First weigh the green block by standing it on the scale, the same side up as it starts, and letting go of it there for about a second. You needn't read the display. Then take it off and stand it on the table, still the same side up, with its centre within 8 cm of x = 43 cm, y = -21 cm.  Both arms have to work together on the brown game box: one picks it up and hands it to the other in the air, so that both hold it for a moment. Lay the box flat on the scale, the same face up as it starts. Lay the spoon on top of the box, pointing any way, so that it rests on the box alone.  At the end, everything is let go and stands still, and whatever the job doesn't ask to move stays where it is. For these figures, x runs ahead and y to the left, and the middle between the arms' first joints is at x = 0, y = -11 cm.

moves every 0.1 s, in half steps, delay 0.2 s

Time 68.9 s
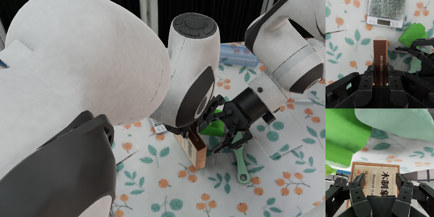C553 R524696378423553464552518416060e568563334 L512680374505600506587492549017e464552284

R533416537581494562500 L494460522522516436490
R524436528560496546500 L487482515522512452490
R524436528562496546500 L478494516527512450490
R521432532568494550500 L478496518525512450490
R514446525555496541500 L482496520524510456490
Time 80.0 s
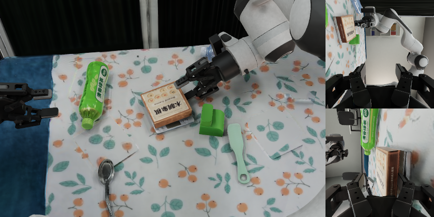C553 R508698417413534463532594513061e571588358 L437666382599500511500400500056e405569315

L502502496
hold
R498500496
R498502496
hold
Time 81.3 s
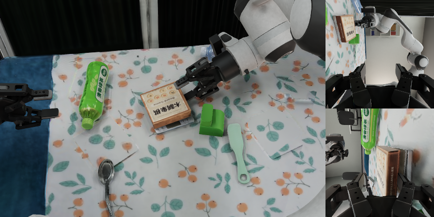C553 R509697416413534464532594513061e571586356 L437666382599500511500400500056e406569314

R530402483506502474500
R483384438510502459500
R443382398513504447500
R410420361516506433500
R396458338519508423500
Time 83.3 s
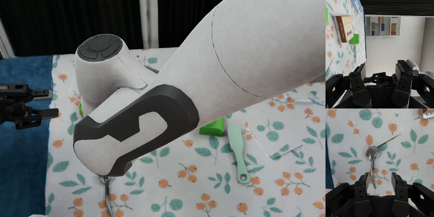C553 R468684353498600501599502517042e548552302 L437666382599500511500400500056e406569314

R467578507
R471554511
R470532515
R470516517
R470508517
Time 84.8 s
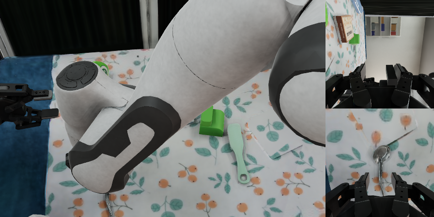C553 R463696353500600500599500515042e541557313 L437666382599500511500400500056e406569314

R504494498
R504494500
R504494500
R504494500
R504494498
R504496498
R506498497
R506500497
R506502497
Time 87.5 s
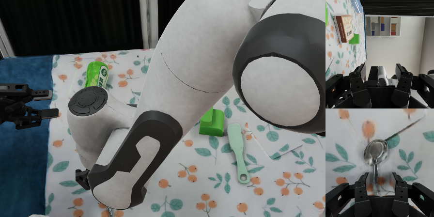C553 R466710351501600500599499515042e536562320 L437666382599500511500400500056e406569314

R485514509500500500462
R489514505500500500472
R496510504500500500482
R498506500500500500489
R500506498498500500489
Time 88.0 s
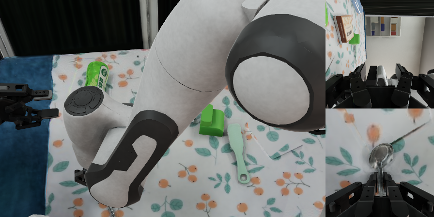C553 R464711352500600500599500516011e534563321 L437666382599500511500400500056e406569314

R502506498498500500489
R502506498
R502506498
R502506498
R502506498
R502506498
R502506498
R502506498
R504486502
R507464507
R530440547498512500490
R553416585498522500490
R579408624498534500490
R595412643500542500490
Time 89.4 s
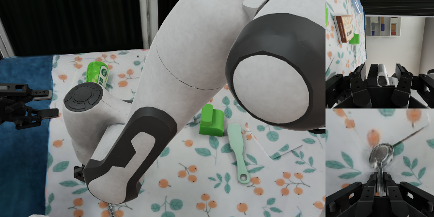C553 R465708357500600500599500510011e536562322 L437666382599500511500400500056e406569314

R603424648500546500490
R603438646498546500490
R600446642496546500490
R594448641496546502490
R584456636496550502490
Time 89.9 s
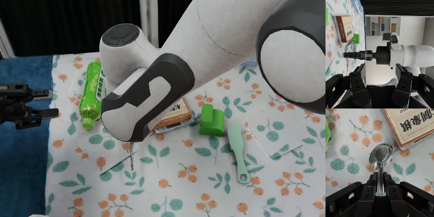C553 R485697391501600502597499478011e545560324 L437666382599500511500400500056e406569314

R576468631496554504490
R559494608494540503490
R542514588494526503490
R518526550494514503490
R500530522494508503490
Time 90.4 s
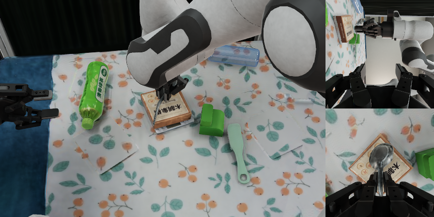C553 R501696415502600503589499454011e548563331 L437666382599500511500400500056e406569314

R490514503494504503490
R486498499495502506490
R488484499
R488478497
R490486495
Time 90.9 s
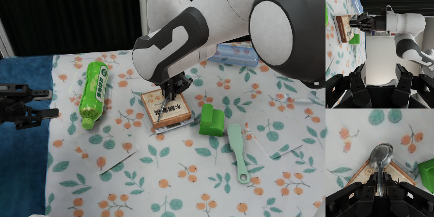C553 R501701417503600500588498452011e548567336 L437666382599500511500400500056e406569314

R490494495
R491498493
R491502493
R490500495500500504532
R490498495500500504532
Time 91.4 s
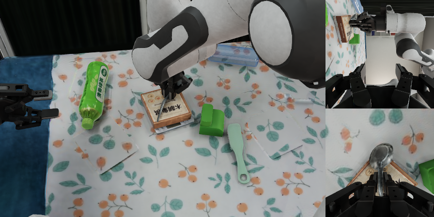C553 R501701417502600500588498452011e548567336 L437666382599500511500400500056e406569314

R493498491500500504530
R495498488500500504521
R495496488500500504511
R495496489
R495494489
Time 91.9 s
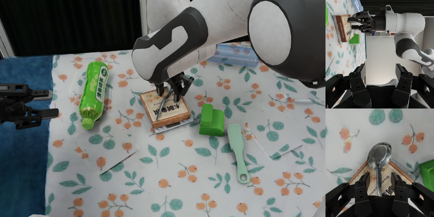C553 R501702417502600500588498452043e547568337 L437666382599500511500400500056e406569314

R495494488
R495494488
R495494488
R495494488
R497494490
R499492490
R499494490
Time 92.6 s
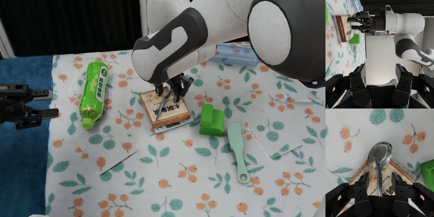C553 R501702417501600500588499452042e547568337 L437666382599500511500400500056e406569314

R503494492
R504494496
R506494501
R506494505
R504496504
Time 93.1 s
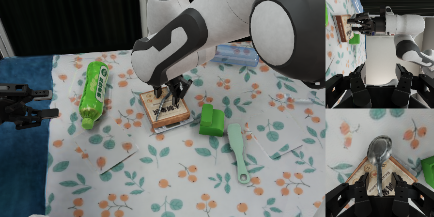C553 R500701415500600500588499452042e548567336 L437666382599500511500400500056e406569314

R502498504
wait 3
R500490500
R500478500
R500444500
R500416498
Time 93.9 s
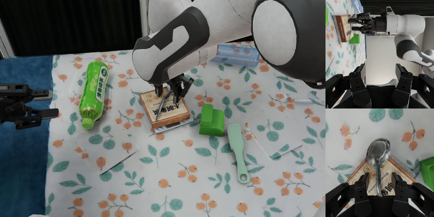C553 R500700416500600500588500452042e549566334 L437666382599500511500400500056e406569314

R500392498
R502380498
R502400498
R502424498
R502460498
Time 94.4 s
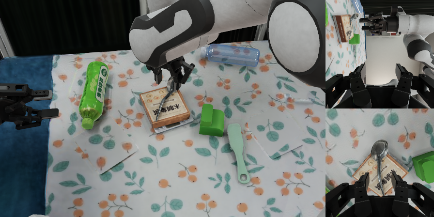C553 R500684416500600501588500452042e551561328 L437666382599500511500400500056e406569314

R500484500
hold
hold
hold
hold
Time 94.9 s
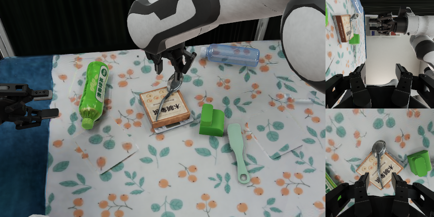C553 R501678415500600501588500452042e552558324 L437666382599500511500400500056e406569314

R498502504
R497502506
R495502506
R495504506
R496504504
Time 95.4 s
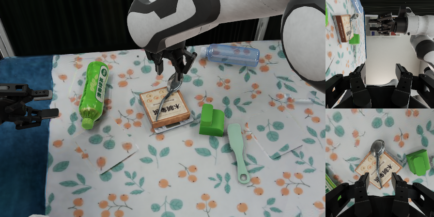C553 R501678415501600500588499452042e552558324 L437666382599500511500400500056e406569314

R498504504
hold
hold
hold
hold
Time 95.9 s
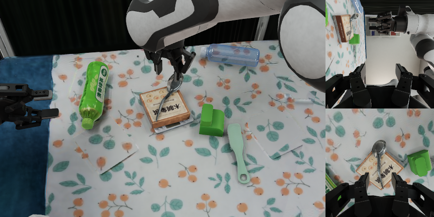C553 R500679416501600500588499452042e552559325 L437666382599500511500400500056e406569314

hold
hold
hold
hold
hold
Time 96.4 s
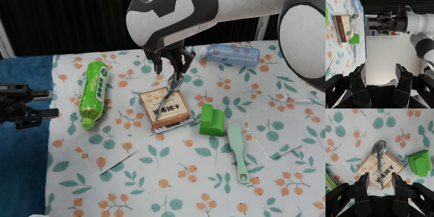C553 R500679416501600500588499452042e552559325 L437666382599500511500400500056e406569314

hold
hold
hold
hold
hold
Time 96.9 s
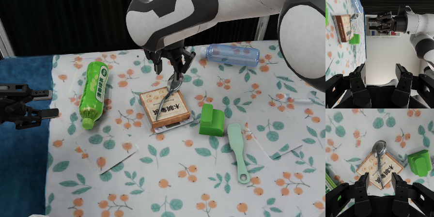C553 R500679416501600500588499452042e552559325 L437666382599500511500400500056e406569314

hold
hold
hold
hold
hold
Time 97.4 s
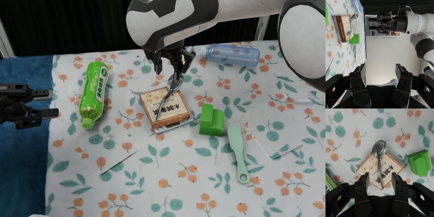C553 R500679416501600500588499452042e552559325 L437666382599500511500400500056e406569314

done
